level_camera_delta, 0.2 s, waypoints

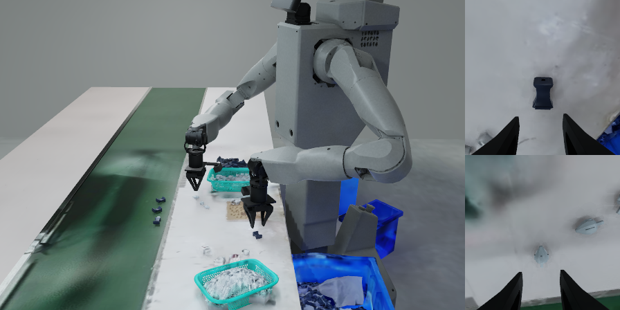R -145 832 1908, 0 100 0, -18 0 -98, 33. L 86 828 1581, -1 100 -1, 93 1 37, 39. Camera 886, 0 34 94, 100 0 0

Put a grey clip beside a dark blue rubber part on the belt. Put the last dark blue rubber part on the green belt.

R502504500500500500501 L502505503501500499501
